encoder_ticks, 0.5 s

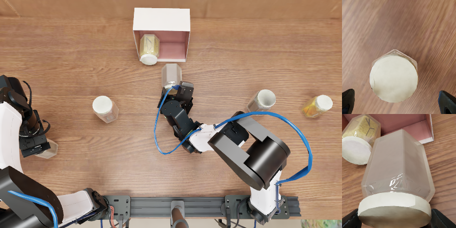R joints 45 120 46 44 31 39, 394 17 42, 89 16 -43, 1 -94 -34, 64. L joints 31 88 63 -63 -20 -86, 198 440 118, -15 30 -94, 88 47 1, 81. Camera 63 35 791, 31 -2 -95, 0 -100 2
2565,3414,2573,2544,2401,2492,64,2398,3052,2763,1334,1819,1064,81

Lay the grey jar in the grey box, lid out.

2548,3410,2611,2536,2410,2474,24,2405,3059,2776,1322,1820,1055,80
